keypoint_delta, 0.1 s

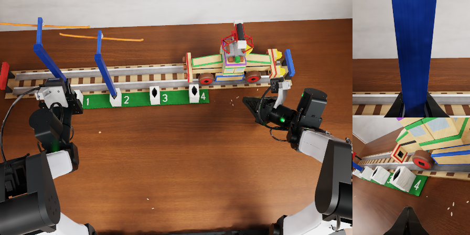R 209 795 375, -75 32 58, 62 63 46, 0. L -324 744 406, -9 12 99, 100 1 9, 16. Camera 899, 0 93 37, 100 0 0

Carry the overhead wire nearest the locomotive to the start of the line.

R500500500 L488506512500499499532499505
